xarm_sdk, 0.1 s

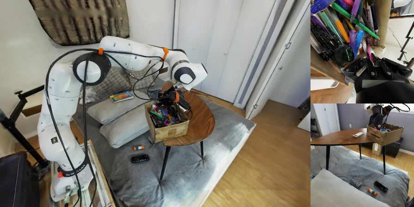R 535 -11 98, -44 50 -75, -64 41 65, 9. Camera 135 -536 575, 47 66 -58, 81 -58 0
arm.set_servo_cartesian([535.2, -10.9, 98.2, 138.9, 7.7, -129.7])
arm.set_gripper_position(89)

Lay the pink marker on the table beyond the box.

arm.set_servo_cartesian([542.0, -18.2, 107.4, 138.8, 7.3, -129.7])
arm.set_gripper_position(0)
